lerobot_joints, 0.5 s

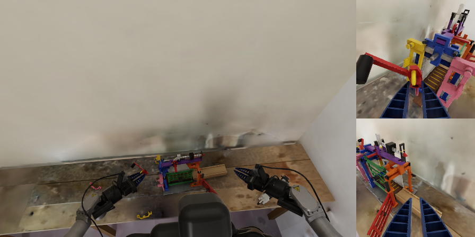R joints 66 -76 -58 -129 16 -36 4, 329 -280 270, 67 67 -32, 70 -71 0, 12. L joints 13 86 -6 -110 2 -34 17, 396 236 185, 59 -78 -19, -76 -62 18, 17. Camera -65 41 1203, 65 -4 -76, -9 -100 -3
{"right_j1.pos": 66.5, "right_j2.pos": -76.0, "right_j3.pos": -58.0, "right_j4.pos": -128.9, "right_j5.pos": 15.5, "right_j6.pos": -36.3, "right_j7.pos": 4.4, "right_grip.pos": 12, "left_j1.pos": 13.1, "left_j2.pos": 86.4, "left_j3.pos": -6.3, "left_j4.pos": -110.2, "left_j5.pos": 1.5, "left_j6.pos": -34.2, "left_j7.pos": 16.7, "left_grip.pos": 17}

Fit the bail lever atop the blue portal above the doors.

{"right_j1.pos": 66.5, "right_j2.pos": -76.0, "right_j3.pos": -58.0, "right_j4.pos": -128.9, "right_j5.pos": 15.5, "right_j6.pos": -36.3, "right_j7.pos": 4.4, "right_grip.pos": 11, "left_j1.pos": -22.4, "left_j2.pos": 87.7, "left_j3.pos": -25.6, "left_j4.pos": -91.0, "left_j5.pos": -21.1, "left_j6.pos": -57.5, "left_j7.pos": 5.2, "left_grip.pos": 0}
